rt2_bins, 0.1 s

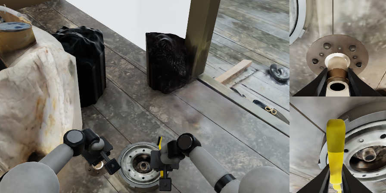R 457 -73 83, 26 0 -97, 1 100 1, 16. L 457 179 112, 9 9 -99, -71 71 0, 29. Camera -81 10 969, 73 -1 -69, 1 -100 2

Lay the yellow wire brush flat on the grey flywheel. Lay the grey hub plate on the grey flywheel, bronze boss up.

0 128 130 122 128 129 128 255 128 127 128 128 128 128 255
